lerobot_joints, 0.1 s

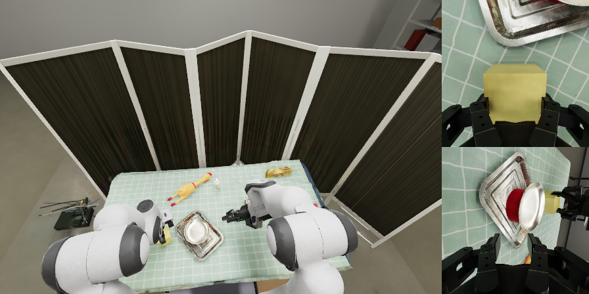R joints -5 8 9 -146 74 126 72, 415 -65 122, 0 80 -60, -9 60 79, 38. L joints 10 3 -4 -161 0 164 26, 370 291 54, 0 0 -100, -90 -44 0, 57. Camera -58 -17 1161, 70 -2 -71, -4 -100 0
{"right_j1.pos": -4.7, "right_j2.pos": 8.1, "right_j3.pos": 9.2, "right_j4.pos": -145.9, "right_j5.pos": 74.5, "right_j6.pos": 125.8, "right_j7.pos": 72.1, "right_grip.pos": 45, "left_j1.pos": 10.5, "left_j2.pos": 3.0, "left_j3.pos": -3.9, "left_j4.pos": -160.8, "left_j5.pos": -0.2, "left_j6.pos": 163.6, "left_j7.pos": 25.8, "left_grip.pos": 68}

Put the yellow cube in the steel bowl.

{"right_j1.pos": -4.7, "right_j2.pos": 8.1, "right_j3.pos": 9.2, "right_j4.pos": -145.9, "right_j5.pos": 74.5, "right_j6.pos": 125.8, "right_j7.pos": 71.9, "right_grip.pos": 45, "left_j1.pos": 10.5, "left_j2.pos": -0.5, "left_j3.pos": -4.1, "left_j4.pos": -161.3, "left_j5.pos": -0.9, "left_j6.pos": 160.6, "left_j7.pos": 26.3, "left_grip.pos": 20}
